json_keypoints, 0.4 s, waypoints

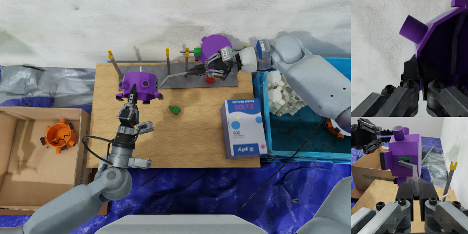R 504 -34 467, -11 98 -19, 99 13 9, 7. L 447 136 484, 97 -17 15, 12 -17 -98, 4. Camera 143 1 1184, 28 1 -96, 0 -100 -2
{"right": {"points": [517.4, -151.3, 490.0, 490.9, -36.1, 465.5, 517.6, -32.6, 468.0]}, "left": {"points": [330.5, 156.2, 465.3, 448.7, 133.7, 472.0, 445.9, 137.6, 495.0]}}

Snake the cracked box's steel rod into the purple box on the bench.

{"right": {"points": [533.0, -138.6, 488.9, 505.2, -23.9, 465.0, 524.8, -20.5, 466.6]}, "left": {"points": [330.6, 156.0, 466.5, 448.8, 134.0, 474.3, 446.4, 137.3, 493.9]}}
